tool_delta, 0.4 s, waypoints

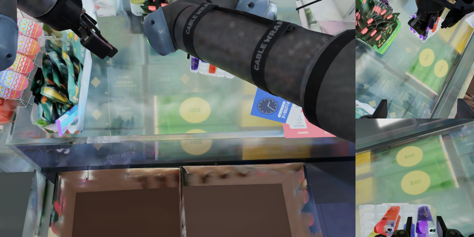R 59 674 545, 0 100 -1, -98 0 19, 35. L -145 502 444, 38 89 25, 56 0 -83, 88. Camera 751, 1 89 46, 100 -1 0

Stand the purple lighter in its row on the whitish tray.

R494467413500500500539 L500500500500500500499
